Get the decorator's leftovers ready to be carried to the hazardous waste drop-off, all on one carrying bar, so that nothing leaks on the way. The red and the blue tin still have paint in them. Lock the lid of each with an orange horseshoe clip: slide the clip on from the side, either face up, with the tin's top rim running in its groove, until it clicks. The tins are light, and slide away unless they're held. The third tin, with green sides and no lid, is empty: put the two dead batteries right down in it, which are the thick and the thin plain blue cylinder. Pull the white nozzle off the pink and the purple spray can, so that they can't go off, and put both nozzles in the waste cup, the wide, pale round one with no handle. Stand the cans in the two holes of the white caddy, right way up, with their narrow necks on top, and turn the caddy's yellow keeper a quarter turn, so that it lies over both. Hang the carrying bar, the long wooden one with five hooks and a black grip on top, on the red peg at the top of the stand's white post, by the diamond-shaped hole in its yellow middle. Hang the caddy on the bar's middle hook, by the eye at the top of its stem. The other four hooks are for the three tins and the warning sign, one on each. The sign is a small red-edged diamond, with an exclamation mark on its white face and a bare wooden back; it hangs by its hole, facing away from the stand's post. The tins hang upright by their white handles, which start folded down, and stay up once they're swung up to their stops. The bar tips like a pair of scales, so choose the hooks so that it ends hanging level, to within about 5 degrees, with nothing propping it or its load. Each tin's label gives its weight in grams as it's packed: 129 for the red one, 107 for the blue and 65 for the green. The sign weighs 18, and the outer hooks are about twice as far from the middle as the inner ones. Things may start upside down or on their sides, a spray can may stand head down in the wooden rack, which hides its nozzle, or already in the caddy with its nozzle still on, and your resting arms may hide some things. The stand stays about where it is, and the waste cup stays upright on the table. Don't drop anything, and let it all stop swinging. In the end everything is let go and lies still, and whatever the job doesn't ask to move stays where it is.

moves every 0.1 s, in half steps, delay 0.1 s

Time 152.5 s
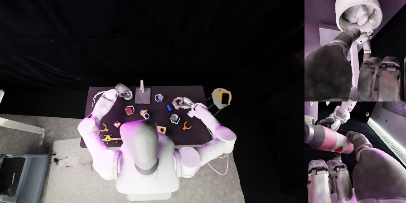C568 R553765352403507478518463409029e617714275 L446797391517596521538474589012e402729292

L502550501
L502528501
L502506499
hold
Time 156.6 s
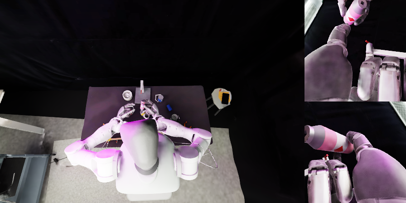C568 R487752348413462532494444418029e594748280 L470766341588462528497554584050e385740254

L542506471474480448500
L533506481478484460500e539560466
Re493524473 L523504486485488473500e537552461
Re495522475 L511504493493494488500
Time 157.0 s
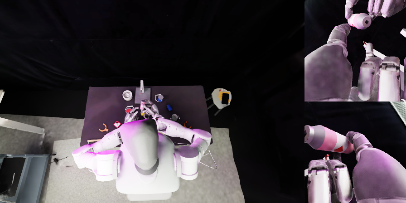C568 R487752348413462531494444417029e594749279 L477767337570444545506566575050e391750250

hold
hold
hold
hold
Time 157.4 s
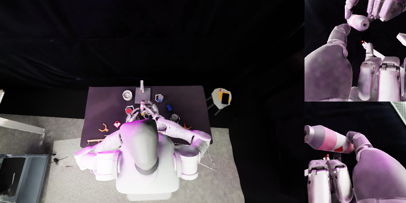C568 R487752348413462532494444418029e593751277 L478767336569443545506566575050e393752248

hold
hold
hold
hold
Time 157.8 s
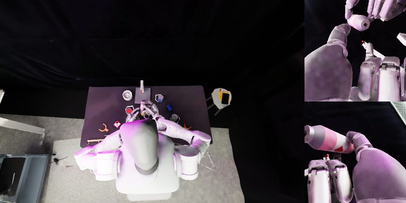C568 R487752348413462532494444418029e593751276 L478767336569443545506566575050e393752248

L517486511499500498500
L534472520
L537470522501502498500
L534474520e530530497
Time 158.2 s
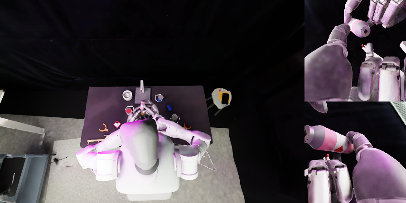C568 R487752348413462532494444418029e593751276 L483762340568442545507566574050e395754250

L519484512e522524488
L504498501
hold
hold
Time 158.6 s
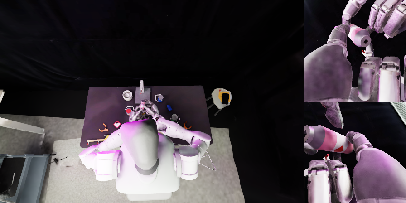C568 R487752348413462532494444418029e593751276 L485761341568442545507566574050e398757249

L500500500500502500460
L500500500500502500460
L500500500500500500474
L500500500501500498474
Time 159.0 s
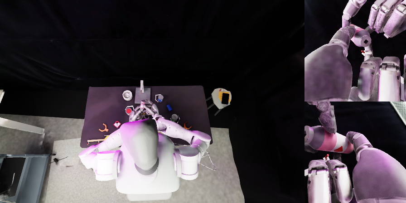C568 R487752348413462532494444417029e593751276 L485761341569442544508566574029e398757249

L500500500500500500474
hold
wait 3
R500500500500500500525
R500500500500500500525
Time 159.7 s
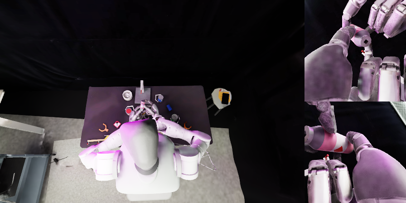C568 R487752348413462532494444418029e593751276 L485761341569442544508566574029e398757249

R500500500500500500522
hold
hold
hold
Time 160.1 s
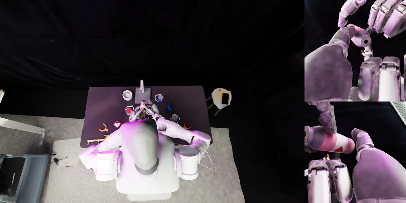C568 R487752348413462532494444418048e594751275 L485761341569442544508566574029e398757249

hold
R521510492
R544520484
R547522483
R540518485e524500461
R523508492e510506472
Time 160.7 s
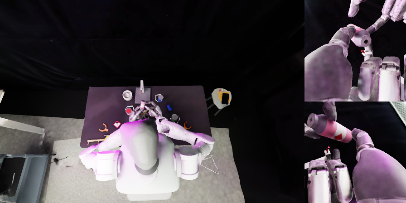C568 R496756345413462532494444417048e598749271 L485761341569442544508566574029e398757249

R505504497
hold
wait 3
R526498504 L496502493508514507490
R554494508 L491504487517528513490
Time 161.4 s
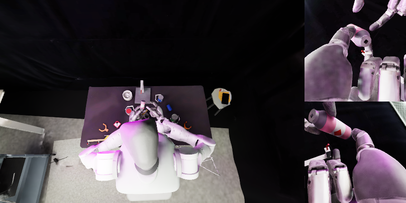C568 R498756345413462531495444418048e602748267 L485761340571442540510565576029e397755250

R584492513 L485508481527540523490
R600490513 L484508476533548529490e470464516
R611490514e552448459 L489510482535544536490e480472519
R612488515e546446457 L494510486539538539490
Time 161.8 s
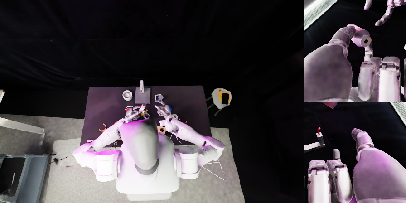C568 R518754348413462531495444417048e611738262 L483762336589455502523549584029e391749254

R611490514 L497510489542536540490
R611490514 L500510492542534542490
R605490512 L502510492544532542490
R598490513 L504510495544530542490
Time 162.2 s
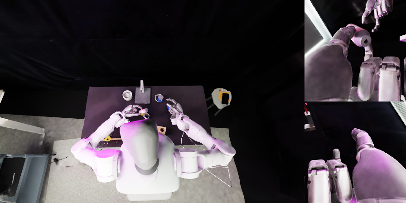C568 R541752351413462531495444418048e619727256 L483765334594490468534530589029e390744261

R574492512 L506510495544528542490
R552494507 L506510495546528543490
R526496504 L506510495546530543490
R508498500 L507510496546528541490
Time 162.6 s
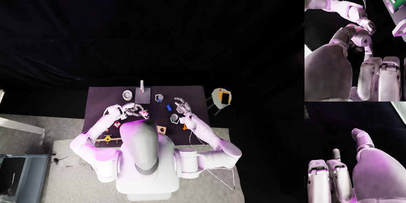C568 R553751352413462532494444418048e621720254 L484767333581533452546512588029e390739268

L507510496546528541490
Re498512491 L507510496546528543490
Re497514489 L509508497546526543490
L509510497546526541490
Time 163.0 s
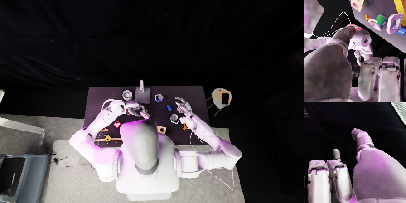C568 R553751352413462532494444418048e621720253 L486770332555572457562500579029e390734275

L509512497548526541490
L509512497548526541490
L509510498548526541490
L511512499548526541490
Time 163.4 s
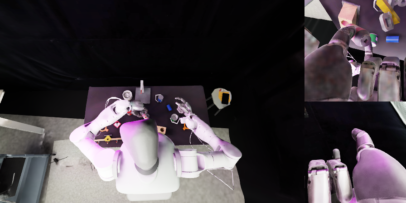C568 R553750352413462532494444417049e621721253 L487772331521596481577496564029e392730281

L511514499548524541490
Re497514491 L511514499548524541490e516460538
Re497516489 L512514502549524540490e518452543
L513516506551524538490
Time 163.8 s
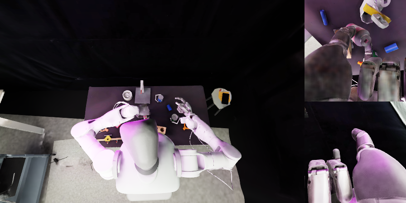C568 R553751352413462532494444418049e621722252 L490776331490598517588501547029e396723288

L516520509546518528490
L517524511540512518490e534428548
L515526519535508508490
L516526524530506503490
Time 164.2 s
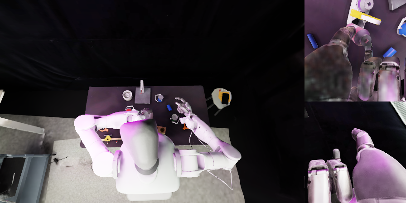C568 R553750352413462532494444417049e621723251 L493781334479586547592501539029e401713296

L511514514516502501490e525470522
Re498512493 L503502503
Re498510493
hold
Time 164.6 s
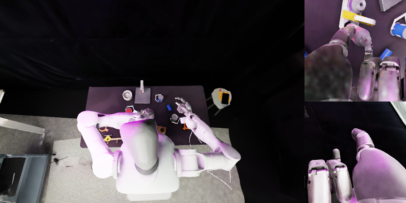C568 R553751352413462532494444418049e621724251 L494783336479582553593499538029e405708299

hold
hold
hold
hold
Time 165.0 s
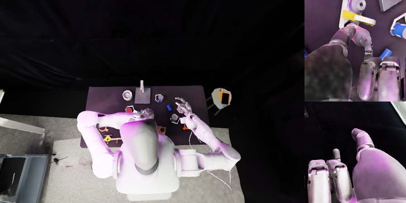C568 R553750352413462532494444417049e621724251 L494782336479582553593499538029e405708299

hold
hold
L498508501
L496516505
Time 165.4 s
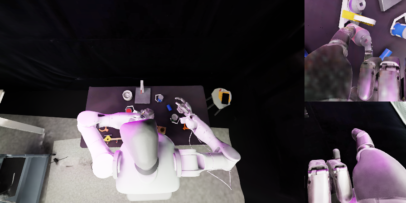C568 R553751352413462532494444418049e621724250 L494783336479582554593499538029e406708300

L497518503e516478511
L500516500e521470515
L499506502
hold
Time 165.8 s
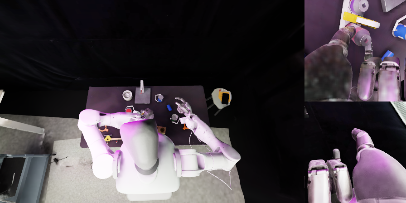C568 R553751352413462532494444418049e621724250 L494786336479582553593499538029e407705301

hold
hold
L500514500
L500528500
L501536498e526490516
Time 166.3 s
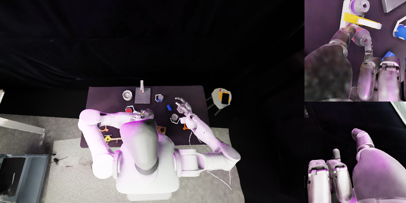C568 R553751352413462532494444418049e621724250 L494789337479582554592499538029e409705302

L500536500e534482519
L501530502
L501530498
L501518498e518492510
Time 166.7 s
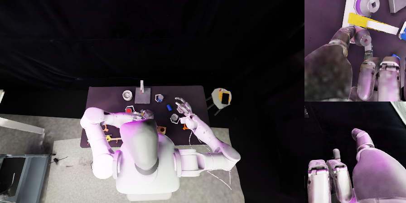C568 R553751352413462532494444418049e621724250 L494796337479582554592499538029e413705304

L500504500e517486507
hold
hold
hold
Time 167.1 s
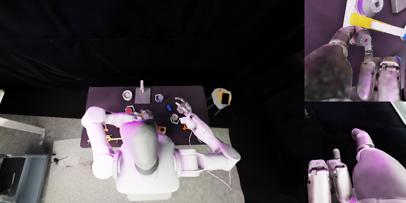C568 R553751352413462532494444418049e621724250 L494796337479582554592499538029e415704305

L501500498499500502517
L501500498499500502517
L500500500500500500516
L500500500
hold
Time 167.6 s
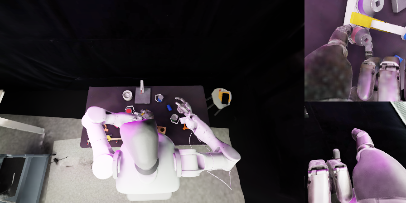C568 R553751352413462532494444418049e621724250 L494796337479582554593499538041e415703305

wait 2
L501470496
L502438492
L504434495e501438496
L502444494e507438496
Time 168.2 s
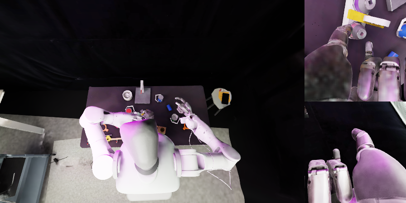C568 R553751352413462532494444418049e621724250 L494787335479582553592499538041e414698304

L503468497
L500492500
hold
hold
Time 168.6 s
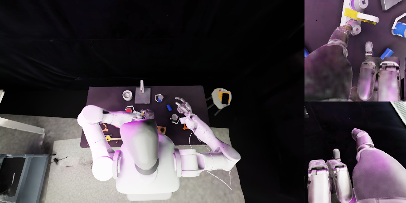C568 R553751352413462532494444418049e621724250 L495783335479582554593499538041e414692303

L506496508490504491538
L511492518481506480538
L512490522482506478520
L509492517485506481500e493492494
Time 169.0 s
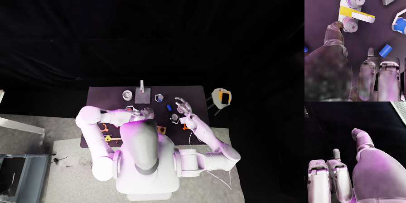C568 R553751352413462532494444418049e621724250 L496782338490589545593492535078e411692302

L506496508493502489500e502490499
hold
hold
hold
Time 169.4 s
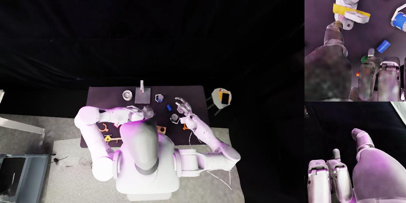C568 R553751352413462532494444418049e621724250 L497781339495590543593489534078e411692302

hold
L500518500
L500534500
L495528503
L489516507
L481506513e502484499
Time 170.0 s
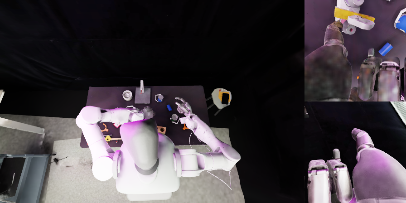C568 R553751352413462532494444418049e621724250 L496787340495590543593489534078e412693303

L475502513e501478496
L477498520
L480500523
L486498525
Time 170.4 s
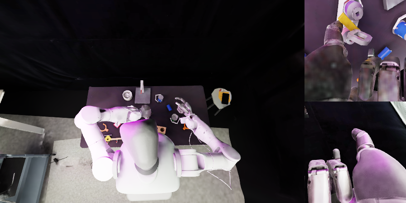C568 R553751352413462532494444418049e621724250 L491787343495590542593489534078e412691302

L491498529
L497500530e517490507
L502500528e522490509
L502498515
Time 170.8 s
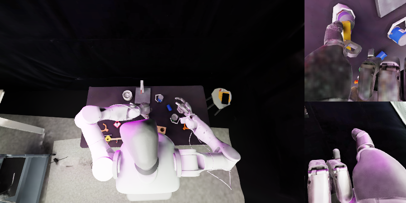C568 R553751352413462532494444418049e621724250 L490787350495590543593489535078e413690303

hold
L500492492
L499482483
L498468487
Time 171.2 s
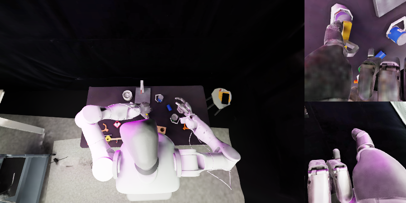C568 R553751352413462532494444418049e621724250 L490785348495590542593489534078e413689302

L498458493
L499472498
L498492499
hold
